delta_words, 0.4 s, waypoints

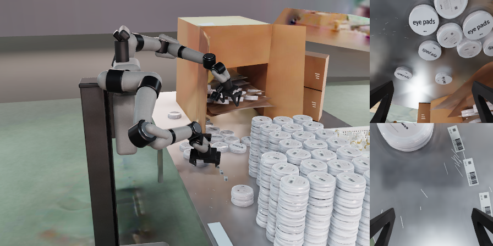R 96 809 1661, 10 86 50, 99 -2 -17, 89. L 230 601 1949, 26 94 22, -69 1 73, 89. Camera 876, 0 34 94, 100 0 0

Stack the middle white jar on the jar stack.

R left 26 down 13 away 107 tipnear 8 ccw 10 tipleft 2 open 1 L open 1
